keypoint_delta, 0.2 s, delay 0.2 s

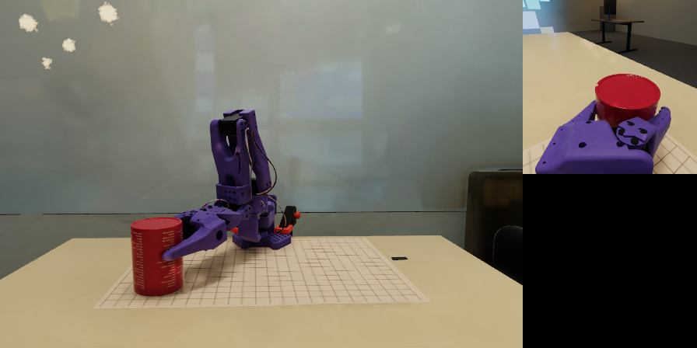R -129 157 463, -52 17 -84, -85 0 52, 73. Camera 213, 0 12 99, 100 0 0

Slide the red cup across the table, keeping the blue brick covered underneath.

R489504510440498532517498498
